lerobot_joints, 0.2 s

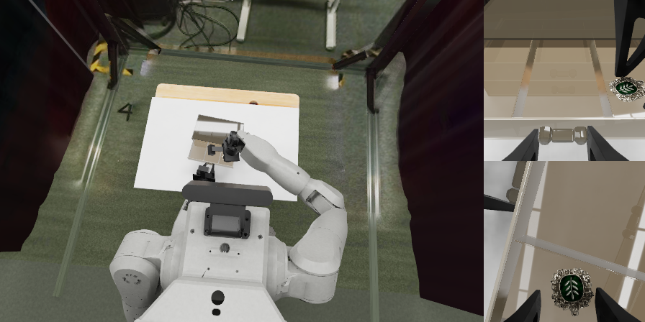R joints -33 -25 60 101 34 -49 83, 443 57 87, -6 26 -96, 99 16 -2, 40. L joints -37 7 -10 -122 1 15 -5, 394 136 88, 92 -14 -35, -15 -99 0, 34. Camera 51 -36 1292, 30 2 -95, 7 -100 0
{"right_j1.pos": -32.5, "right_j2.pos": -24.7, "right_j3.pos": 59.9, "right_j4.pos": 101.0, "right_j5.pos": 34.4, "right_j6.pos": -48.7, "right_j7.pos": 83.2, "right_grip.pos": 44, "left_j1.pos": -37.1, "left_j2.pos": 7.1, "left_j3.pos": -10.2, "left_j4.pos": -122.1, "left_j5.pos": 1.0, "left_j6.pos": 15.2, "left_j7.pos": -4.6, "left_grip.pos": 38}

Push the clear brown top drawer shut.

{"right_j1.pos": -34.4, "right_j2.pos": -25.1, "right_j3.pos": 59.8, "right_j4.pos": 103.1, "right_j5.pos": 34.7, "right_j6.pos": -50.2, "right_j7.pos": 85.2, "right_grip.pos": 45, "left_j1.pos": -37.1, "left_j2.pos": 7.1, "left_j3.pos": -10.2, "left_j4.pos": -122.1, "left_j5.pos": 1.0, "left_j6.pos": 15.2, "left_j7.pos": -4.6, "left_grip.pos": 28}
